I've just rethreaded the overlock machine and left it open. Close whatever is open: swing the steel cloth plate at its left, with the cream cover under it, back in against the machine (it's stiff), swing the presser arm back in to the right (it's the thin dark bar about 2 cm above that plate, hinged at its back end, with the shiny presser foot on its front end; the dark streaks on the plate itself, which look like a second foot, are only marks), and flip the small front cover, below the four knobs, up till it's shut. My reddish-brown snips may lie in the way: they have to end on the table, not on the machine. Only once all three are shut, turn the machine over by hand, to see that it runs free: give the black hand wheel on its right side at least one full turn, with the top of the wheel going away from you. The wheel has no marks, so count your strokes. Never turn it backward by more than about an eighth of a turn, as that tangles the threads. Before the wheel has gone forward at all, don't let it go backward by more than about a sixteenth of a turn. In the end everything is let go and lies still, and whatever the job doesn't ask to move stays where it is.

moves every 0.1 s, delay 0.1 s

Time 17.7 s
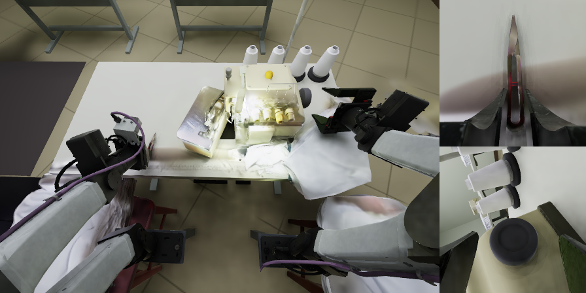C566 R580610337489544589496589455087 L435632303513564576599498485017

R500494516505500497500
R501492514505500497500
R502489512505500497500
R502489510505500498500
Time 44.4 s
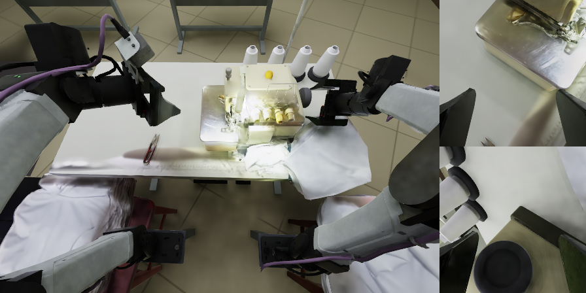C566 R576618343487574566495566425087 L466585321575542551557496418086

R500474514537499495500
R501473513535500495500
R501471511531500495500
R499472509526500494500
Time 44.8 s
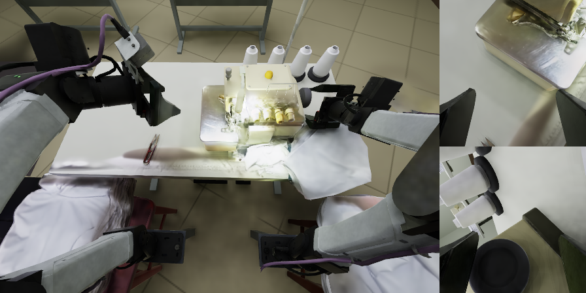C566 R574617345487555582495583444087 L466585321575542551557496418086

R499476506519500495500
R500480503514500495500
R500484501510500496500
R499489498508500496500
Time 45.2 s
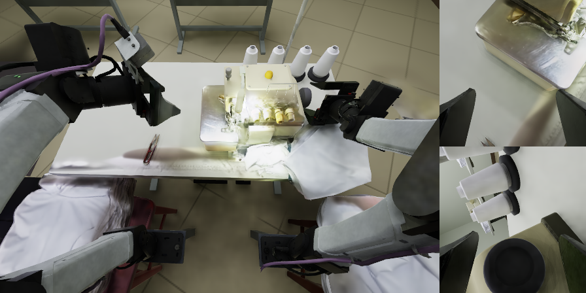C566 R575614347489546588496588454087 L466585321575542551557496418086

R498492496506500497500
R498493496506499497500
R493494499505499497500
R490493505506500497500
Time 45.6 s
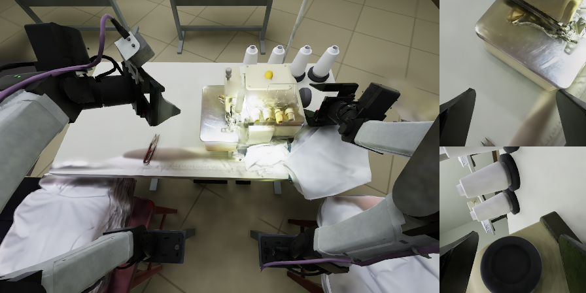C566 R574615345489545589496589455087 L466585321575542551557496418086

R492494506505500497500
R490496505503501498500
R493498504502502498500
R493499503501502498500
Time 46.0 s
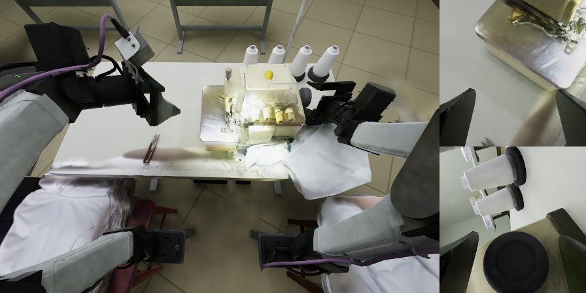C566 R571613346487542590497591458087 L466585321575542551557496418086

R494499502501503498500
R494498503501503497500
R494498503501503497500
R497497503501503497500
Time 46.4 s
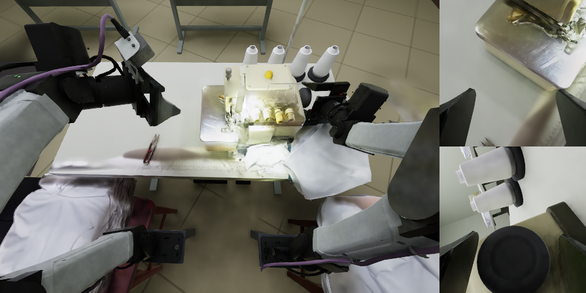C566 R567614347486542590497590457087 L466585321575542551557496418086

R501497502502504497500
R503497502501504498500
R503498502501503498500
R503497502501503498500
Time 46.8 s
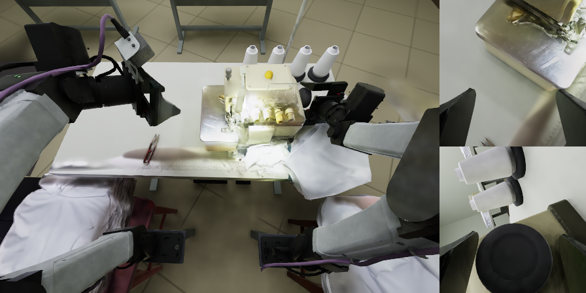C566 R566614347486542590497590457087 L466585321575542551557496418086

R503497502501503497500
R503497502501502498500
R502498501
hold
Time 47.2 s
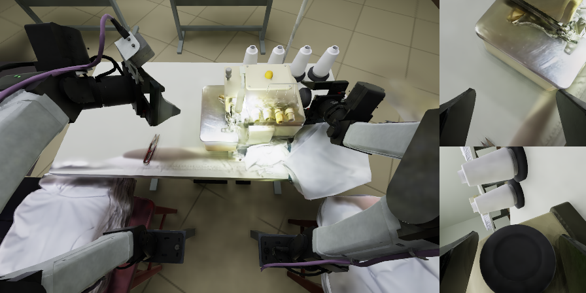C566 R567613347489541590498591458087 L466585321575542551557496418086

hold
hold
hold
hold
R499501499498500500460
